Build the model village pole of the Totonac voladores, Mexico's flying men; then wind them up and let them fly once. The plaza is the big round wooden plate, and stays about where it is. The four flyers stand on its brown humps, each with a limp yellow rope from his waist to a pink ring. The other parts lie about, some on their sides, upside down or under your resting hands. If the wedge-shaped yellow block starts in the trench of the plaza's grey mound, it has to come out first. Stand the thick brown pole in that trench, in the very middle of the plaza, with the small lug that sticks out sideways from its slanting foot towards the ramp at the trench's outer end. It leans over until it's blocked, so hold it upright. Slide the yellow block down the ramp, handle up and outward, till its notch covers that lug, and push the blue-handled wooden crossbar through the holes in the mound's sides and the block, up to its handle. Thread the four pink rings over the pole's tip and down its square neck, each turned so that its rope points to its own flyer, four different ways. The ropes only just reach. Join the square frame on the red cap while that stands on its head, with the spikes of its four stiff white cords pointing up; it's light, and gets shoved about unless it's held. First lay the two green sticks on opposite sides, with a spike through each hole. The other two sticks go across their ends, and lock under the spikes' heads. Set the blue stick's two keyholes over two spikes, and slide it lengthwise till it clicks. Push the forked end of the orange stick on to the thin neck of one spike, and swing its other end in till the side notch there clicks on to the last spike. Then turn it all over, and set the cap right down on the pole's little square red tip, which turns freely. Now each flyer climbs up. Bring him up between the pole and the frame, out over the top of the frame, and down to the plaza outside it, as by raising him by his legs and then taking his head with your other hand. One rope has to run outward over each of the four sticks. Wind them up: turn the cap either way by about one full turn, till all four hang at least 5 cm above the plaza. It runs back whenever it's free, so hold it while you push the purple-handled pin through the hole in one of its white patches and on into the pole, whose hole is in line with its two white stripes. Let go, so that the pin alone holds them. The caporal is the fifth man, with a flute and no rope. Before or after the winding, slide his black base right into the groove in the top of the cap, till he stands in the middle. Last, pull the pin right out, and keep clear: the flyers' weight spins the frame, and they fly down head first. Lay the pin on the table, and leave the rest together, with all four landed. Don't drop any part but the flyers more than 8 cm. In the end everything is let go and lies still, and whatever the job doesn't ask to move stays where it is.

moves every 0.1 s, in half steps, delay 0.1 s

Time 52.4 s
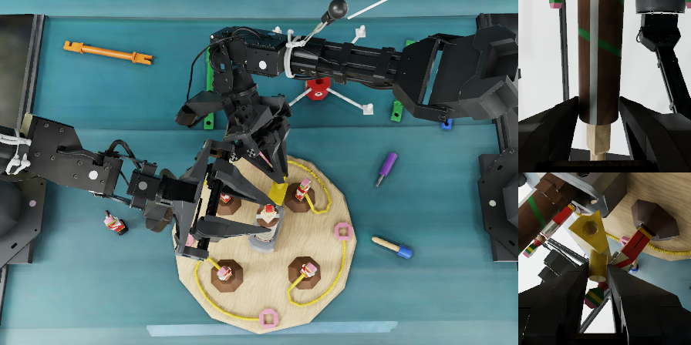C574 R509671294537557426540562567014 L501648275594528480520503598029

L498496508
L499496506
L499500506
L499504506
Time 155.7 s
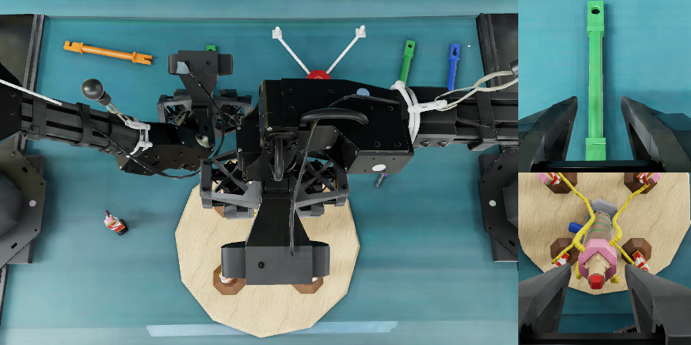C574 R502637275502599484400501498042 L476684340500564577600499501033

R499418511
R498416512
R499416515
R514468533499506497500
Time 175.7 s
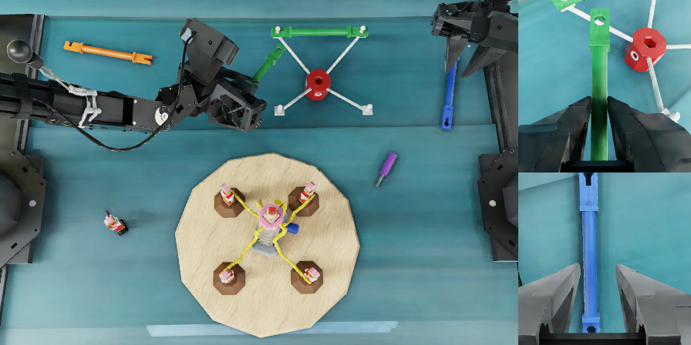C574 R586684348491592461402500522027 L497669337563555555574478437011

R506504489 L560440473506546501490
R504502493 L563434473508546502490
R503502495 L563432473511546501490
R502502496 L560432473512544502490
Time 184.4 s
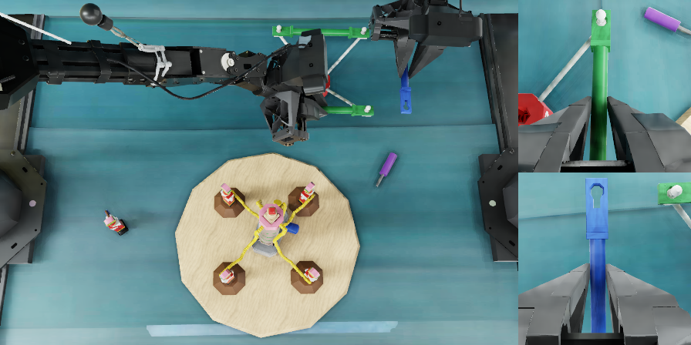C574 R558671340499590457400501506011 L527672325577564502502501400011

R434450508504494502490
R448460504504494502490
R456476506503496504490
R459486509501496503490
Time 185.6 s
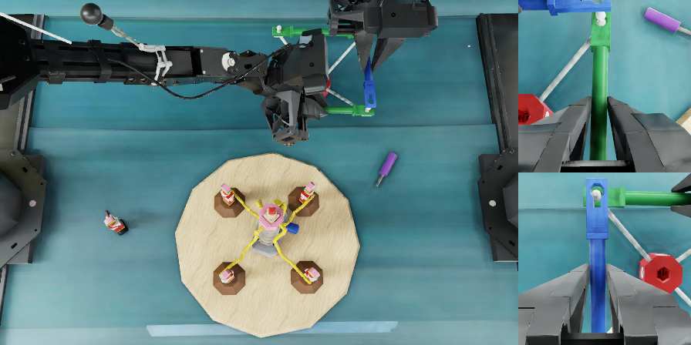C574 R542668341501591458400501499011 L527672325577564502502501400011

R498502504
R500498504
R500494504
R498494504
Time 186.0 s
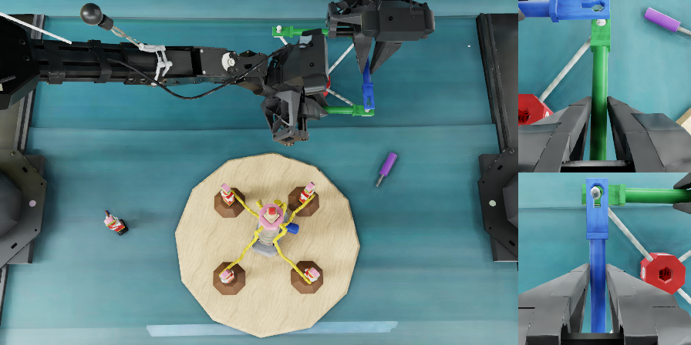C574 R542670341501591458400501499011 L527672325577564502502501400011

R498492504
R500492504
R498492504
R498492504
R501494503
R501494503
R499494502
R500496504
R500494504
R500496504
R499496502
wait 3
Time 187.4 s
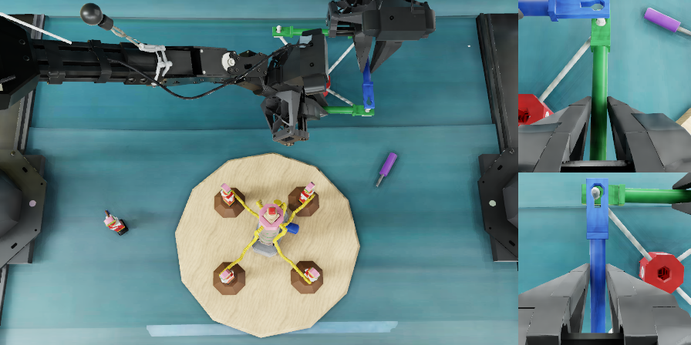C574 R542669341501591458400500499011 L527672325577564502502501400011

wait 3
R503504499498502499490
R505510498498504499490
R508514498496506498490
R507516495
R506512494
R504510493
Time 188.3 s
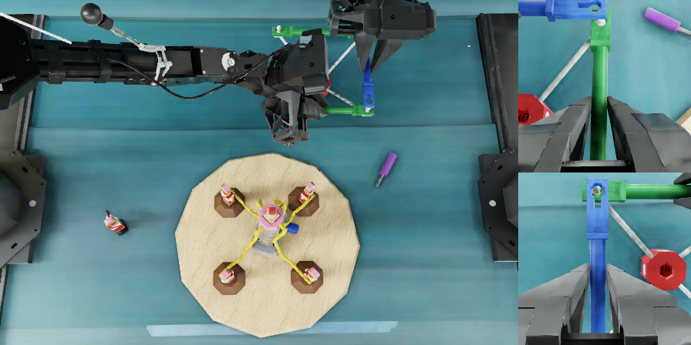C574 R543670342500591458400500501011 L527672325577564502502501400011

R504508493
R504508493
R504510493
R503508495
R501506498
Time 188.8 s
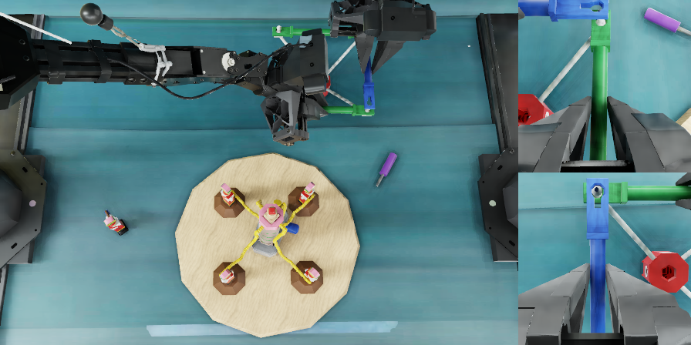C574 R543671341500591458400500501011 L527672325577564502502501400011

R501504498
R501504498
R500504500
hold
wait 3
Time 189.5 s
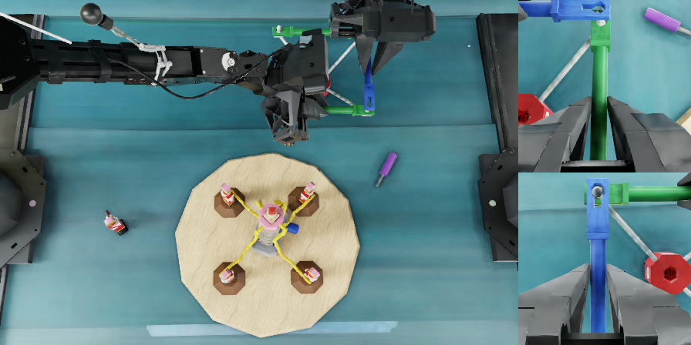C574 R543671341500590457400501502011 L527672325577564502502501400011

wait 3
R500500500502498501518
R500500500502500501518
R500500500500500500514
hold
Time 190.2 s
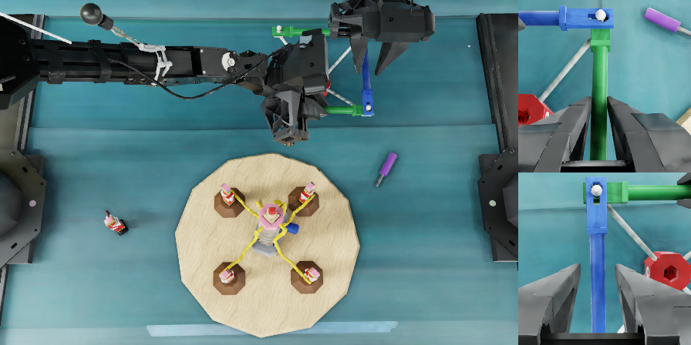C574 R543671341500590457400501502027 L527672325577564502502501400011

hold
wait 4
R500506500503498499500
R501510498
R499516497503496499500
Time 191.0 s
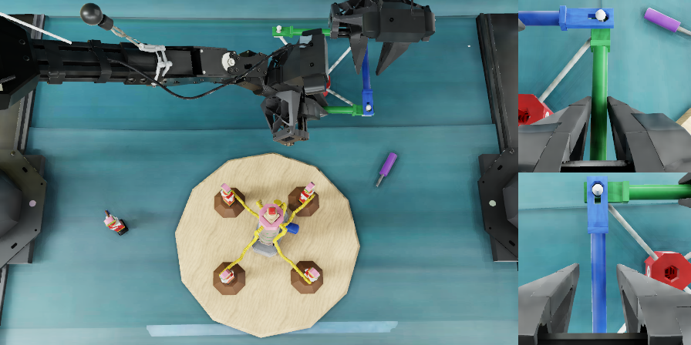C574 R543672341500591458400501502029 L527672325577564502502501400011

R498516495
R498518495
R498514495
R498512495
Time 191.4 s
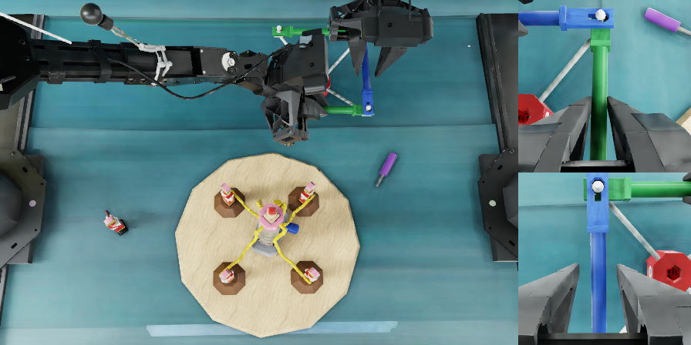C574 R543673341501591459400501501029 L527672325577564502502501400011

R500508496
R500506496
R499506497
R498504495
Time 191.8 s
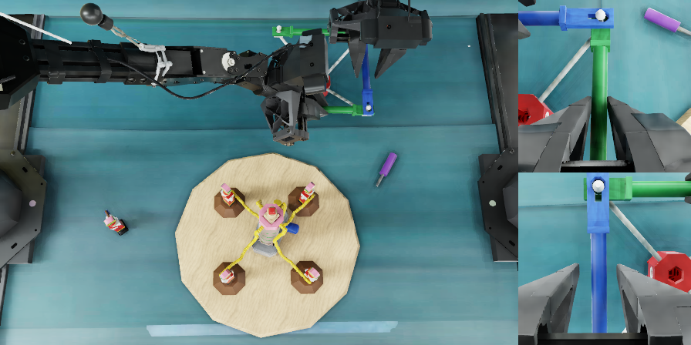C574 R543674341501591459400502501029 L527672325577564502502501400011

R497504496
hold
hold
hold
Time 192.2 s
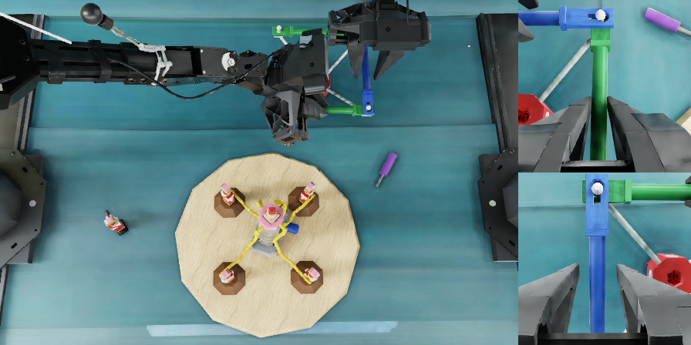C574 R543675341501591459400502500029 L527672325577564502502501400011

R502500501500502500477
R502500501500500500477
R500500500500500500489
R500500500500500500495
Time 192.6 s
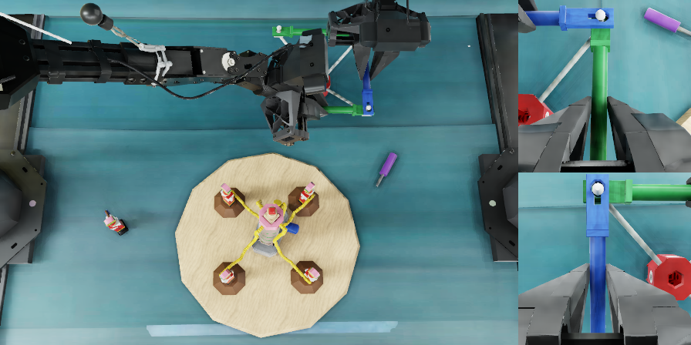C574 R543675341501591459400502500011 L527672325577564502502501400011

R500498500500500500495
R502498501500500500495
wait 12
R498500495 L500500504
R499500490 L500500509
R499498488 L500500509
R500498484 L501500512
R498498478 L500500516
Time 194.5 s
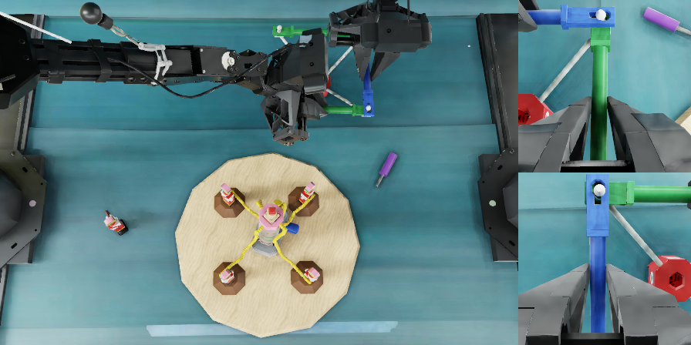C574 R544675340501591459400501500011 L527672325577564501501500400011

R496498482 L499502518
R495498479 L500500525
R495498475 L499500531
R493498476 L498500533
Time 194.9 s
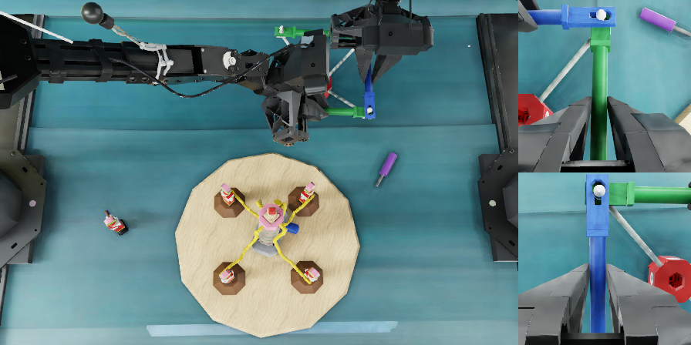C574 R544675339501591459400502501011 L527672325577564500499500400011

R490498476 L496500532
R491498479 L495500534500494500490
R489496478 L495500534501492498490
R489498478 L495498534501492498490
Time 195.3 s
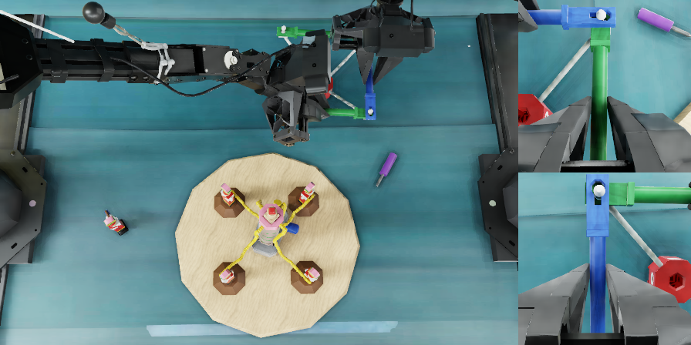C574 R545675339501591459400502502012 L527672324577564499498500400011

R489498478 L495500534501492498490
R489498478 L494502533502492501490
R488498480 L494500533502494501490
R488496480 L495500531503494499490
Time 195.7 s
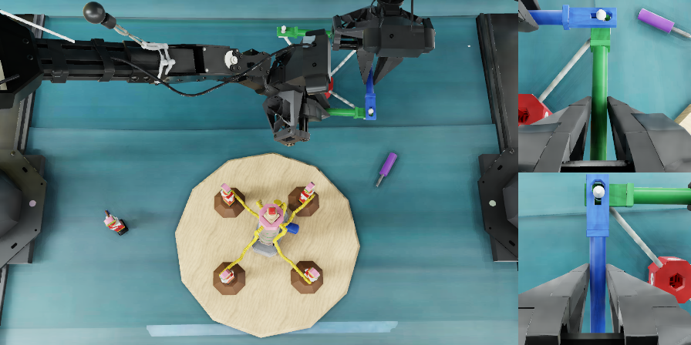C574 R545675339501591459400502503012 L528672325577564499499500400011

R489498478 L495498531503494499490
R491498479 L494500528500494500490
R488498480 L494502528502494501490
R488496475 L494498533503494499490
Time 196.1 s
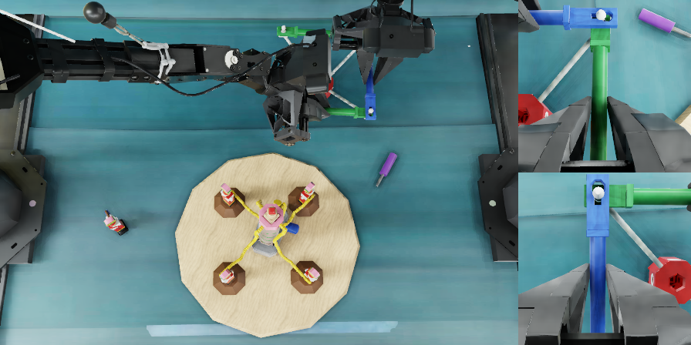C574 R545675339501591459400502503011 L528672325577564499499500400011

R488496471 L494500536501494498490
R488496468 L494500540501492498490
R487494466 L492500544500492500490
R487494473 L492500539502494501490
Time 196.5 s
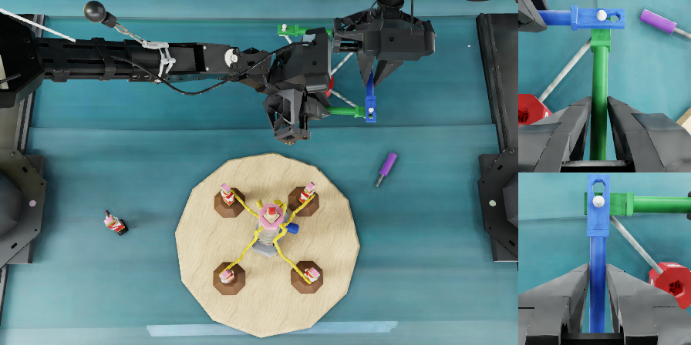C574 R545675338501591460400502503011 L528672325577564499498500400011

R485494474499494502490 L492500539502494501490
R486494476499494502490 L492500541500492500490
R486494476498494504490 L492502541500492500490
R487494475498494504490 L492500539501492498490
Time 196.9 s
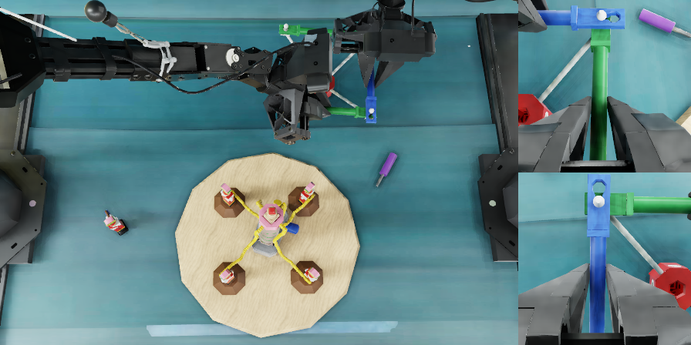C574 R545675337501592460400503504011 L528672325577564498497500400011

R484494475498494504490 L492500541501490498490
R484496475497494501490 L490500540500490500490
R484494475496494503490 L490500540502490501490
R486496476496494503490 L490500540502492501490
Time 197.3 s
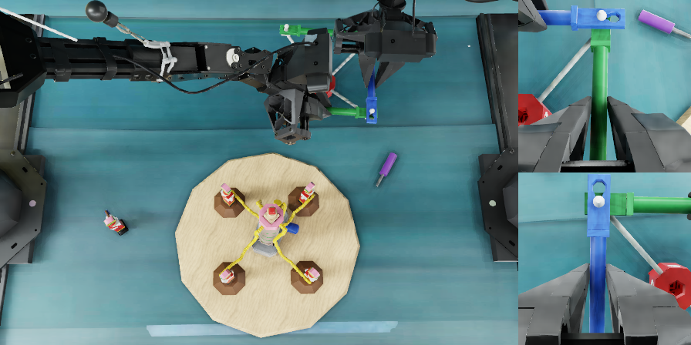C574 R545675337501592460400503504011 L528672325577564498497500400011

R484494475496494503490 L490500540502492501490
R484494475496492503490 L490500540501490498490
R484494475496492503490 L490500540503492499490
R484496475496494503490 L490500540503490499490
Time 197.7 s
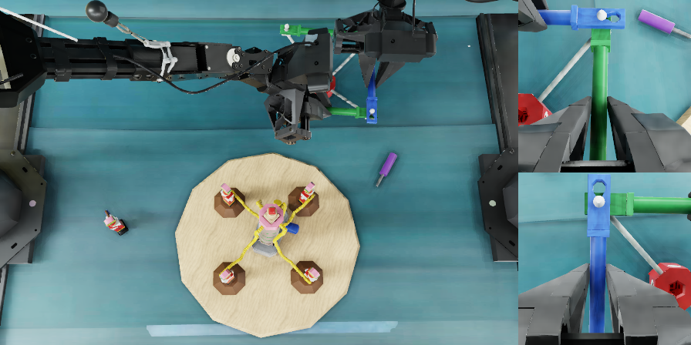C574 R545675337501592460400503504011 L528672325577564498497500400011

R484496475496494503490 L490500540502490501490
R483496477498494504490 L490500540502490501490
R491498488499498502490 L493500530502494501490
R497498501500500500490 L495498518500496500490
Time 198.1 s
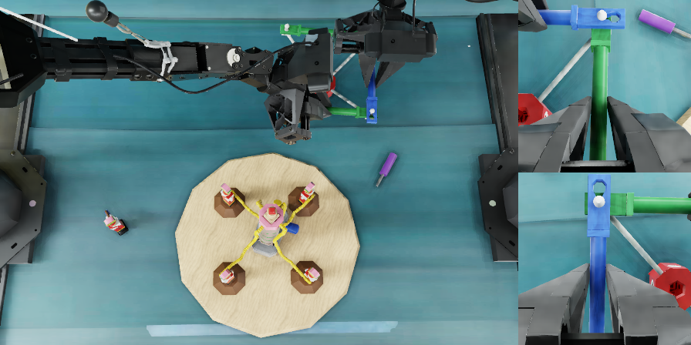C574 R545675337501592460400503504011 L528672325576564498497500400011

L498500508500498500490
R496498500 L499498502500500500490
R496498498500500500517
R496498500499500502517
R496498500499500502513
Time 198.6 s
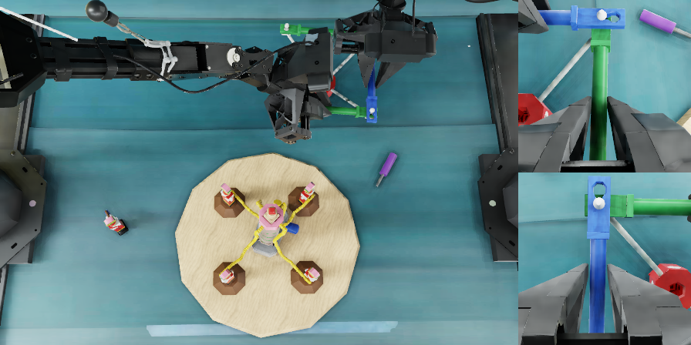C574 R545675337501592460400503503020 L528672326576564499498500400011

R500498504 L501500489
R502500505 L504500480
R499500506 L504500480
R502500505 L505500482
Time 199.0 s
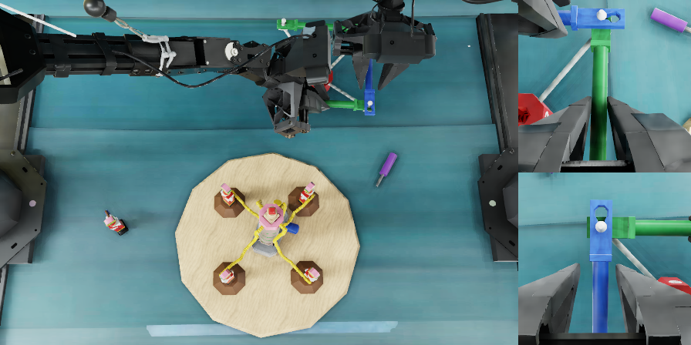C574 R545675336501591459400502503027 L527672328576564500499500400011

R500500504 L504500484
R500500504 L502500488
R501480512 L502500492
R499458518
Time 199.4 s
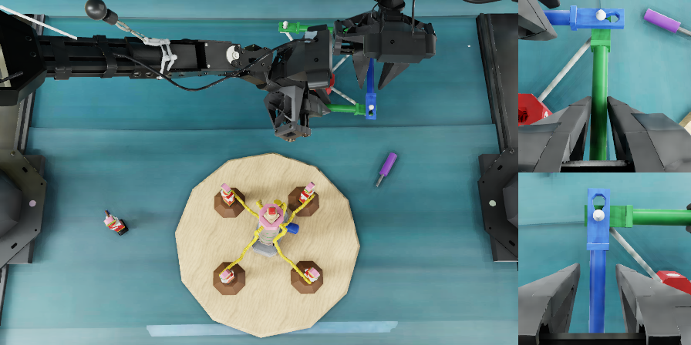C574 R545675337501591459400502503027 L528672326576565499498500400011

R502444522
R502436522
R495450522500516504500 L487500500
R487464520496532507500 L472500496
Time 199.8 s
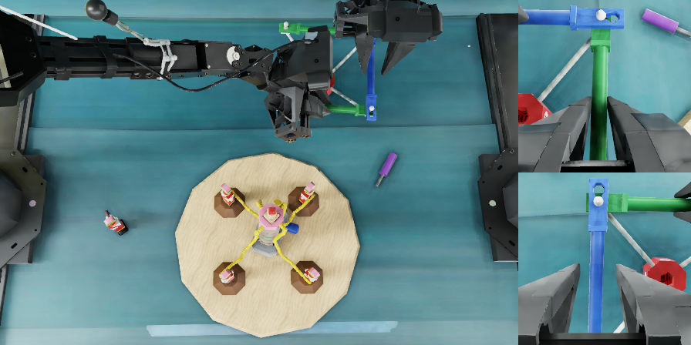C574 R545667340500591458400502504027 L528672326576564498498500400011

R483474523494542511500 L462498495
R480478524493544512500 L455498499
R479478523493544512500 L456498501
R480480521492546511500 L453500507
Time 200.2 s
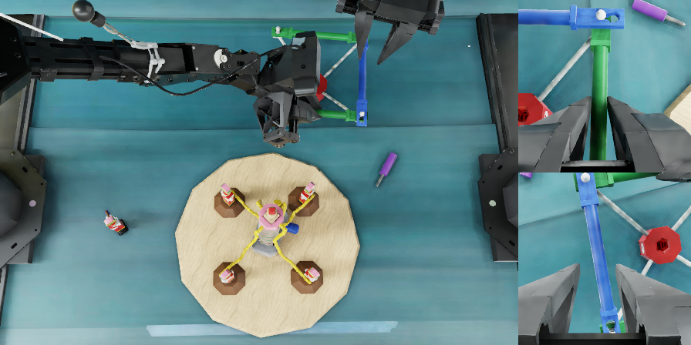C574 R542664344486589456404498527027 L523672323577564497496500400011

R481480519491546513500 L465500510
R482482517492546514500 L479500514
R482486517493544512500 L486502513
R482488517492544511500 L488502514
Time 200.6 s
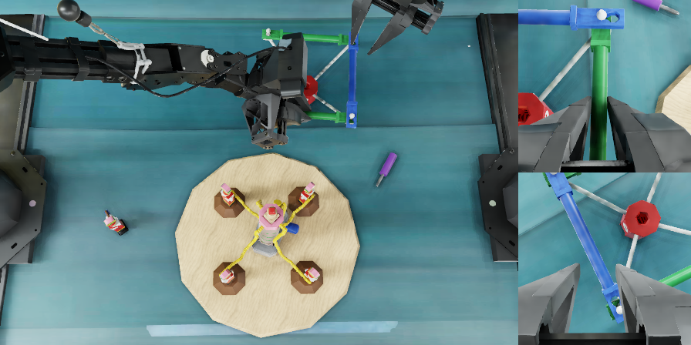C574 R539662348468585458415494552027 L520672323577564497496500400011

R482490516489546512500 L488500514
R482492516491546513500 L489500512
R483494518492546511500 L492500511
R482496520492546511500 L493502508
